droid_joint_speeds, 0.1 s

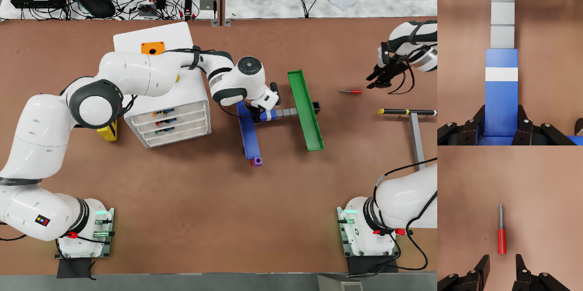R joints -8 20 -7 -123 25 139 -116, 552 -632 81, 4 25 -97, 99 -15 1, 37. L joints -27 60 -45 -79 44 130 4, 401 -132 62, 1 -19 -98, -99 -13 1, 39. Camera -98 20 1039, 36 0 -93, -1 -100 -1

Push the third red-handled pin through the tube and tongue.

[0.02, 0.16, 0.06, -0.03, 0.09, 0.19, -0.05, 0.58, 0.00, 0.00, 0.00, 0.00, 0.00, 0.00, 0.00, 1.00]
